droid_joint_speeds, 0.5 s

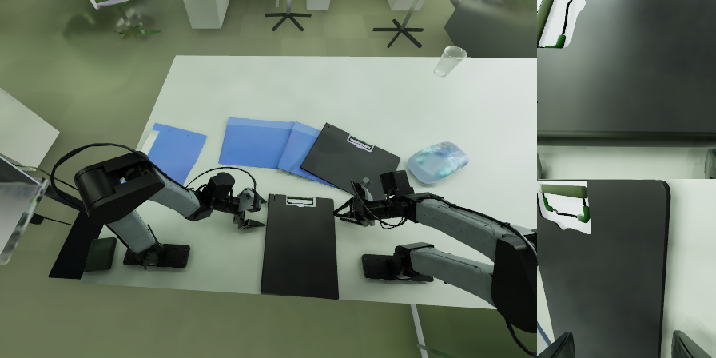R joints 12 68 19 -24 -50 22, 150 -214 42, 3 78 -62, -3 -62 -78, 49. L joints -49 104 23 42 36 24, 157 49 13, -2 -86 -50, -100 1 1, 82. Camera -85 -1 727, 46 4 -89, 5 -100 -2

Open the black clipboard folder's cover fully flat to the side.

[0.02, 0.11, -0.08, 0.22, 0.01, 0.03, 0.49, 0.00, 0.00, 0.00, 0.00, 0.00, 0.00, 0.16]
